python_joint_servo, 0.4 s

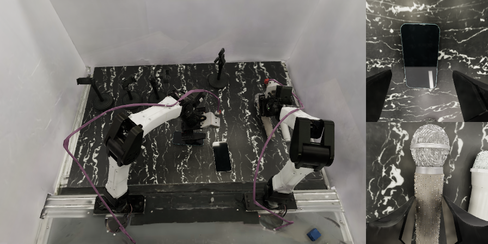R joints -10 98 53 -1 -9 -13, 413 -354 60, 70 5 -71, 12 -99 5, 39. L joints -43 115 93 -55 17 50, 288 -1 86, -4 -37 -93, -100 10 0, 90. Camera -176 27 962, 51 1 -86, -2 -100 -2
right.servo_j([-0.173, 1.704, 0.918, -0.017, -0.165, -0.221])
right.gripper.move(0.039)
left.servo_j([-0.757, 2.008, 1.627, -0.956, 0.298, 0.871])
left.gripper.move(0.090)

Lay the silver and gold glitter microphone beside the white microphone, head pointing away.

right.servo_j([-0.178, 1.764, 0.878, 0.033, -0.184, -0.197])
right.gripper.move(0.000)
